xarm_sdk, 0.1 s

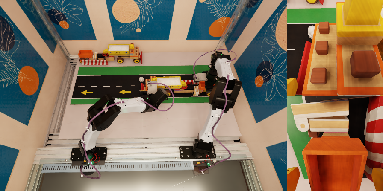R 404 -417 79, -1 -1 -100, 100 -5 -1, 86. L 361 -55 81, 84 0 -54, 1 -100 0, 92. Camera -166 -1 943, 50 -1 -87, -1 -100 0
right.set_servo_cartesian([404.0, -417.2, 79.0, -179.5, 0.5, 87.1])
right.set_gripper_position(790)
left.set_servo_cartesian([361.5, -54.8, 81.2, 179.6, -57.4, 0.7])
left.set_gripper_position(841)

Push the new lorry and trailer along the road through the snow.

right.set_servo_cartesian([404.0, -416.0, 80.7, -179.9, 0.2, 87.1])
right.set_gripper_position(782)
left.set_gripper_position(850)
